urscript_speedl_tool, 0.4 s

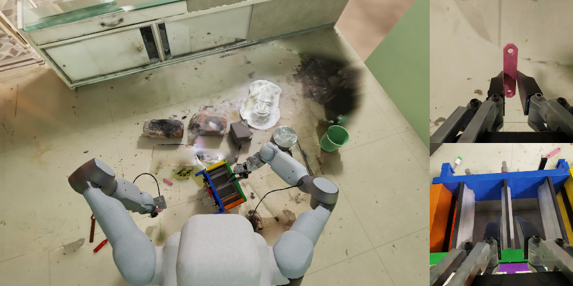R 109 1328 356, -63 71 -30, -42 0 91, 19. L -318 1436 194, 0 100 0, 35 0 -94, 16. Camera 1509, 2 91 41, 100 -2 0

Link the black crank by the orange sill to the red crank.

speedl(in_tool([0.063, -0.040, -0.017, -0.10, -0.38, -0.23]), a=5) # right
rq_move(206) # right
speedl(in_tool([0.082, 0.020, -0.020, -0.20, 0.45, -0.24]), a=5) # left
rq_move(253) # left
